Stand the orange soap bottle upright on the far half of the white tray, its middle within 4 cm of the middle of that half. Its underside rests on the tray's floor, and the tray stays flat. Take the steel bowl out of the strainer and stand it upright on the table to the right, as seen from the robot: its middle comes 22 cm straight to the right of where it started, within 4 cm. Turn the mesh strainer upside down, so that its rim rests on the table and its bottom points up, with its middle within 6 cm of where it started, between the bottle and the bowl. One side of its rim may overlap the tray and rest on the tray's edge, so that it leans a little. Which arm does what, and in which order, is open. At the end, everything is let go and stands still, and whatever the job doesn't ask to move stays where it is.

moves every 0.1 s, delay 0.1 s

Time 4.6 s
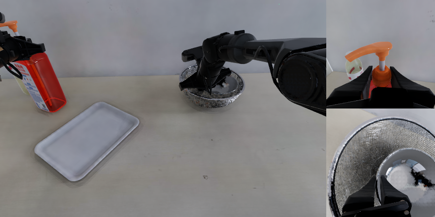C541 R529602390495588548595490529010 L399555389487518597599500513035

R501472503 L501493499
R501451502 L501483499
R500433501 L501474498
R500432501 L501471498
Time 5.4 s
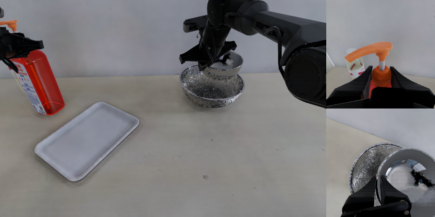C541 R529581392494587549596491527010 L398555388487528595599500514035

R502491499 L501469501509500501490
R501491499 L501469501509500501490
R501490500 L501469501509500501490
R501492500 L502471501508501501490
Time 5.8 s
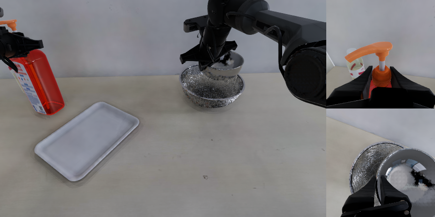C541 R529580391494588548596491527010 L398554388486528595599500514035

R501492500 L502476502507501501490
R500494500 L501483502506501501490
R500497500 L501491502504500501490
L501497501
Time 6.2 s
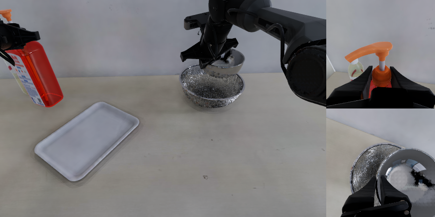C541 R529578391494587549596491528010 L398548388486522597599500514035

hold
hold
hold
hold
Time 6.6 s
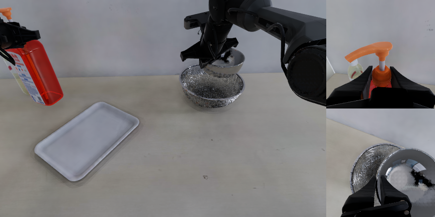C541 R529578391494587549596491528010 L399547389486521597599500514035

R514501501500501499492 L509501495499502499490
R528501502500503499492 L519501491499505499490
R551501503499506500492 L536501482499509500490
R567501506500509500492 L549503476499512500490
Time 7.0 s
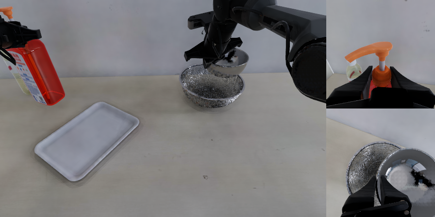C541 R534578391496588548596490526010 L402546387489520597599500512035

R575501507500510500492 L557504472499513500490
R577501507500510500492 L559504471499514500490
R575501506500509500492 L558504471499514500490
R573502505500509500492 L557504471500513500490
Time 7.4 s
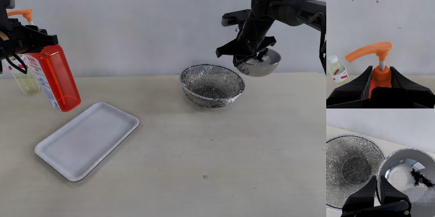C541 R559578393502588547598490515010 L420546379503520598600500497035

R566514505500508500492 L557504471499513500490
R559527505499507501492 L557505470499513500490
R538547504499504501492 L554509471499513500490
R521560503 L551514472499512500490
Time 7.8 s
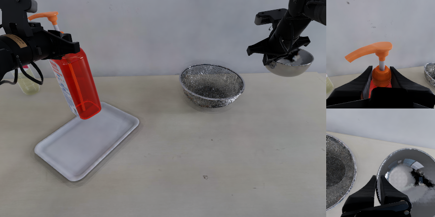C541 R582580394507588548599490505010 L440545370518520596598500481035

R506565502 L533525482499508501490
R498565503 L516535490499503501490
R497549503 L503532496
R497534503 L498529499
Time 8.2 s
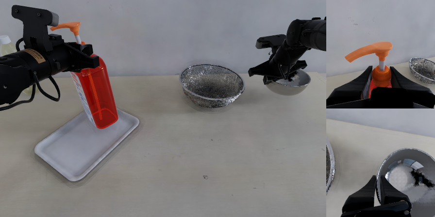C541 R585596394507588547599490505010 L451549364528518594596500472035

R497518502500500500526 L498520499497500501528
R497509502501500500526 L499513499498500500528
R496508501500500501519 L499511499498500500523
R496509500 L498520498494500501505
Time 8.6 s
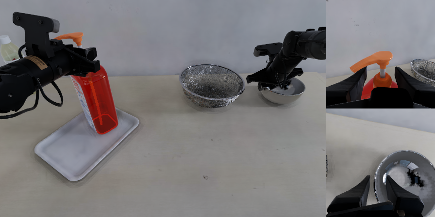C541 R586603394507588547599490504033 L451550364527513595596500473059

R496509499 L498528497491500502500
R496509499 L498530497490500503500
R496508499 L498528497491500503500
R497508499 L498526497492500502500
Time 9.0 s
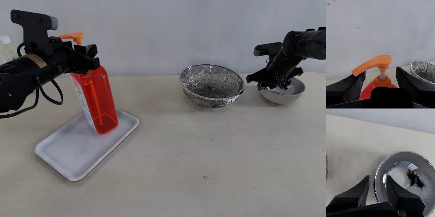C541 R586603395507588548599490504034 L451550364527513595596500473061

R498507499 L499519498494500502500
R499505499 L500510499497500501500
R499502499 L500503500
hold
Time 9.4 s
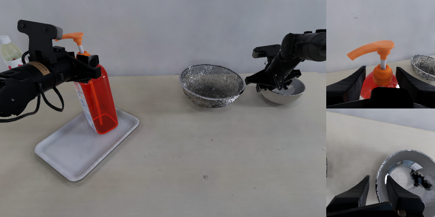C541 R585604395506588547599491505034 L451555364527519594596499473061

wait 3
R500491497 L497498491
R500483495 L495496482
R498465489500499499500 L491491467
R497449484 L488485458
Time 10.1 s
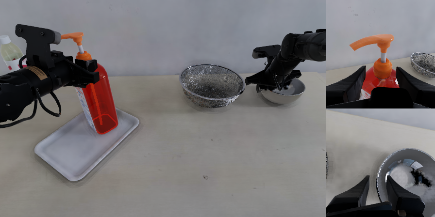C541 R585603393506588546599491505034 L450557360527521594596499473061

R484450476500485493500 L486483452
R472458470499471486500 L485485450
R462475467499458480500 L486487451
R455487469499452478500 L486489452
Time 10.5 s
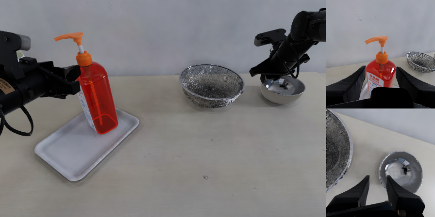C541 R580589386505588547596483523034 L445552344527519594596499473061

R454492471501450477505 L489491461
R454492472502449476505 L491493468
R456492473504450476500 L495496482
R456491473504450476500 L497497491
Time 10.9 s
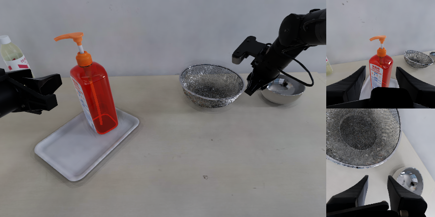C541 R564587375499588547562464569038 L442549332527519595596499473061

R457491474505451477500 L498498497
R458491474505451477500 L499498499
R466492478505459481500 L499498499
R473493483505467485500 L500498499
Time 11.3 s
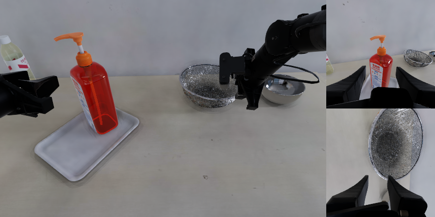C541 R549586366493587548506452588038 L441549331527519594596500473061

R485494491503482492500
R493495496502491496500
R498495499502498499500
R500495500
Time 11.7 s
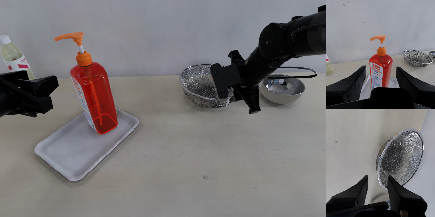C541 R544586362491587548483451585038 L441548330527519594596500473061

R500495500
R501495500
R500496500
hold
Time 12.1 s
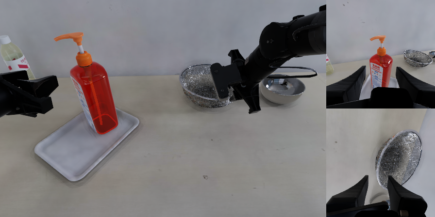C541 R544585362490586549482450585038 L441548330527519594596500473061

hold
hold
hold
R500506502
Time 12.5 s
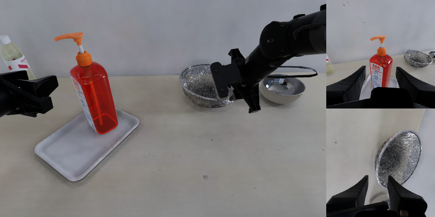C541 R544584362490586550483449584038 L441548330527519595596500473061

R499511505
R498520510
R497530513
R496535515498499500500
R495534516
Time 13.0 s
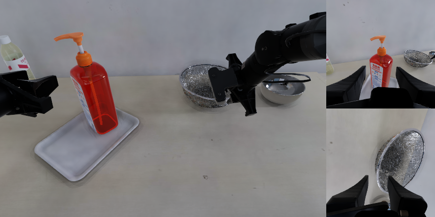C541 R543588364490586550483449584038 L441548330527519595596500473061

R496526515
R496520512
R497512508501500500462
R498506506501500500462
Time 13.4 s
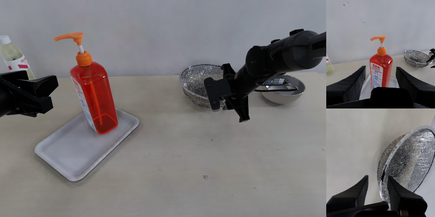C541 R542598368490587549482450585032 L441548330527519595596500473061

R498504504500500500476
R499504502499499500493
R499504502499500500493
R500504502499500500493
